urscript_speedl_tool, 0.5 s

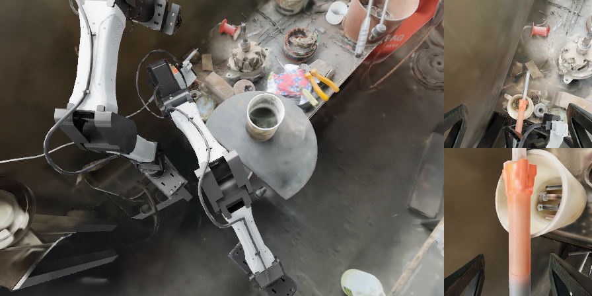R -192 751 450, -34 69 64, 57 69 -44, 64. L -159 542 526, 24 80 55, 92 -1 -39, 98. Camera 849, 0 96 29, 100 0 0

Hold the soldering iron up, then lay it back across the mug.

speedl(in_tool([0.005, 0.001, 0.000, 0.00, 0.00, 0.00]), a=5) # right
rq_move(94) # right
speedl(in_tool([0.000, 0.000, 0.000, 0.00, 0.00, 0.00]), a=5) # left
rq_move(0) # left
